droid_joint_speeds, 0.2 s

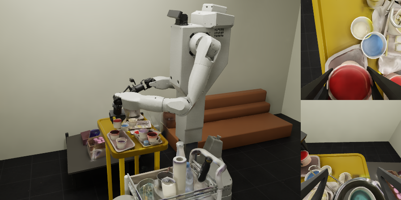R joints 32 -4 -4 127 -5 -26 0, 441 -249 226, 93 0 -36, 0 -100 0, 89. L joints 28 15 -43 -79 -39 31 78, 568 -26 104, -1 -34 -94, -100 5 -1, 63. Camera 942 1774 937, -31 -89 -34, -94 33 0

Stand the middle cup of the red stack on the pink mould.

[0.00, 0.00, 0.00, 0.00, 0.00, 0.00, 0.00, 0.00, -0.02, -0.05, 0.00, 0.19, 0.02, -0.13, -0.14, 0.30]
